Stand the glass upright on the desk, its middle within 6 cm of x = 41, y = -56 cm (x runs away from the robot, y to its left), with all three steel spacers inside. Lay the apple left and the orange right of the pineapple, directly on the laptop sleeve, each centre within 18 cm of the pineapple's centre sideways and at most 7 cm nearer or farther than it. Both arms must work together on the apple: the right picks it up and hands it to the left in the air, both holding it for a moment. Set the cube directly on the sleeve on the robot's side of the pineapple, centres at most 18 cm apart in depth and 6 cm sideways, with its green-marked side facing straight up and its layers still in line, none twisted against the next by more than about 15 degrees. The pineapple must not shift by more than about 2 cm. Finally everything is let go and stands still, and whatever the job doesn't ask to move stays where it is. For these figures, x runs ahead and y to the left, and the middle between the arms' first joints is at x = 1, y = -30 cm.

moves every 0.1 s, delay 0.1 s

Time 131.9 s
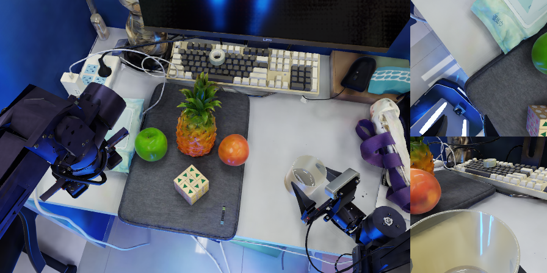C562 R553676317440511579580501561076 L448646305482597514571503571029

hold
hold
R500500500500500500514
R501500500500500500513
R501500500500500500511
R500502499
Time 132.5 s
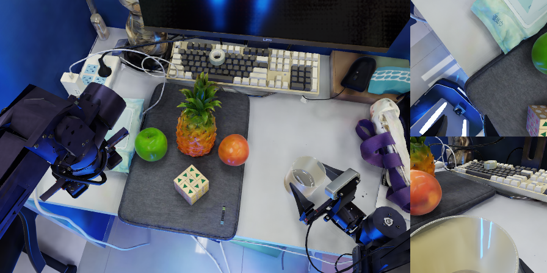C562 R553675317439511579579500561087 L448646305482597514571503571029

R501498499496500499500
R501494499494500497500
R501484499489500493500
R502481497483501489500
R505481494480501487500
